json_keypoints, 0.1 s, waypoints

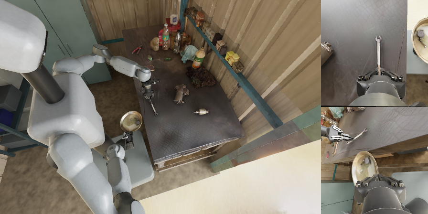R 220 -3 3, 35 64 -68, 4 -74 -67, 6. L 439 189 20, 7 -25 -96, -100 -1 -7, 8. Camera 274 -469 995, 19 51 -84, 94 -35 0
{"right": {"points": [178.1, -79.9, 84.8, 219.4, 6.5, 11.5, 220.4, -12.3, -5.7]}, "left": {"points": [430.6, 219.9, 136.0, 425.5, 189.3, 19.2, 453.2, 189.4, 21.3]}}

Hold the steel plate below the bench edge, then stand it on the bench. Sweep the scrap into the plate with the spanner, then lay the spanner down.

{"right": {"points": [177.8, -111.5, 115.4, 218.3, -27.1, 39.7, 219.0, -41.9, 26.2]}, "left": {"points": [429.8, 220.5, 127.0, 427.3, 190.1, 10.5, 447.2, 189.8, 11.9]}}
